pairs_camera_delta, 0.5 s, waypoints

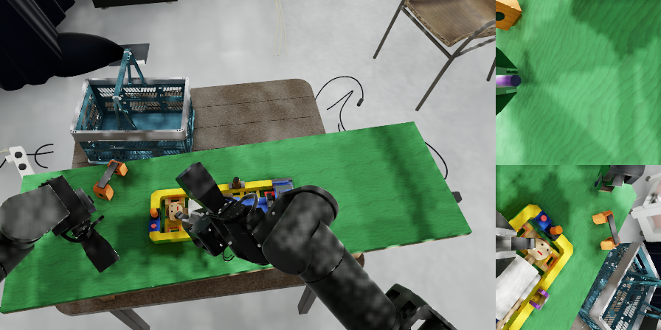R -107 112 761, -55 1 84, 65 -62 43, 16. L -375 107 839, -33 17 93, -74 56 -37, 11. Camera 937, 0 -55 -84

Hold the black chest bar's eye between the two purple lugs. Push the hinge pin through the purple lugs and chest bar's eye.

R: position x=+6 y=-67 z=+21 rotation rx=-5.5 ry=+26.8 rz=+26.8 grip=-16 | L: position x=+39 y=-37 z=-29 rotation rx=+1.7 ry=+14.6 rz=+25.4 grip=-11
